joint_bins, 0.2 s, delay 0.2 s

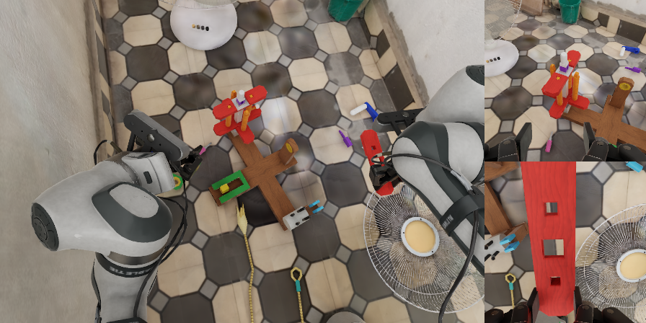R joints -2 -16 -11 -131 -5 102 -7, 384 -315 312, -23 1 -97, -6 -100 1, 40. L joints 0 -14 1 -139 -65 141 97, 564 133 349, 50 -56 -66, -75 -67 0, 60. Camera 308 115 1003, 27 -14 -95, -21 -97 8

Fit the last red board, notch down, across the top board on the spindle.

134 140 134 144 131 124 131 2 128 128 128 128 128 128 128 172
